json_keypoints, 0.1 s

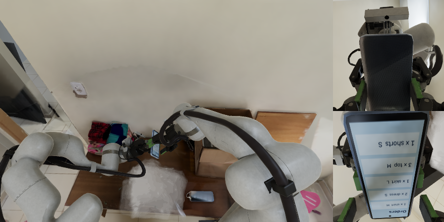R 363 16 446, -23 78 -58, 3 -59 -81, 90. L 404 15 444, -7 -82 57, -3 58 82, 63. Camera -121 -64 1273, 68 1 -73, -2 -100 -3
{"right": {"points": [390.2, -78.4, 515.5, 360.9, 47.9, 490.8, 364.6, -16.7, 401.6]}, "left": {"points": [413.0, 113.2, 375.3, 403.0, 39.3, 478.2, 405.5, -8.8, 410.1]}}

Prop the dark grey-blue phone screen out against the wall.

{"right": {"points": [390.4, -79.6, 516.2, 361.8, 35.3, 475.6, 364.1, -6.3, 418.2]}, "left": {"points": [412.9, 112.8, 375.2, 403.4, 27.4, 461.8, 404.7, 2.4, 426.4]}}
